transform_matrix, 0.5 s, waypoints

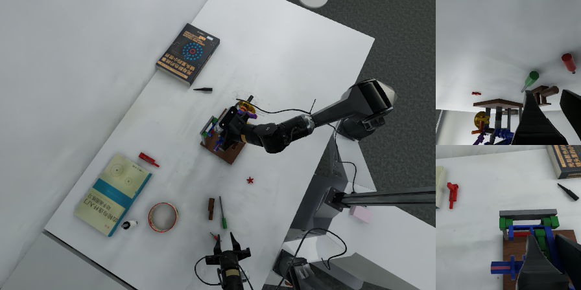R 439 14 162, 71 -5 -71, -9 -100 -2, 26. L 242 324 53, 41 -53 -75, 76 64 -4, 37. Camera 321 237 876, 13 -22 -97, -87 -49 0
right matrix: 0.703 -0.087 0.706 0.439 -0.074 -0.996 -0.050 0.014 0.707 -0.017 -0.707 0.162; gripper: 0.026
left matrix: -0.499 0.765 0.407 0.242 0.554 0.643 -0.528 0.324 -0.666 -0.038 -0.745 0.053; gripper: 0.037

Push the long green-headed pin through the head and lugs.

right matrix: 0.703 -0.087 0.706 0.439 -0.073 -0.996 -0.050 0.014 0.708 -0.016 -0.706 0.162; gripper: 0.014
left matrix: -0.496 0.772 0.397 0.258 0.560 0.634 -0.534 0.296 -0.664 -0.042 -0.747 0.017
